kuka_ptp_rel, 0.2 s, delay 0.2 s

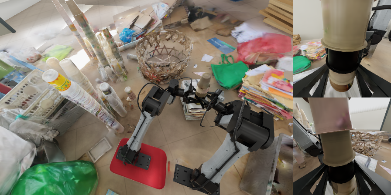R joints -19 134 55 77 -78 -1, 450 -147 324, 51 86 0, 86 -51 -1, 58. L joints -17 153 89 64 79 -1, 455 -138 288, -10 -100 0, -99 10 1, 62. Camera 42 0 948, 44 26 -86, 29 -95 -14

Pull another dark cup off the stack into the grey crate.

R: PTP_REL {A1 -0.16, A2 -3.08, A3 -0.41, A4 -2.99, A5 -0.01, A6 -0.02}
R: GRIP(54.7)
L: PTP_REL {A1 0.07, A2 0.00, A3 0.00, A4 0.00, A5 0.01, A6 0.00}
L: GRIP(58.6)
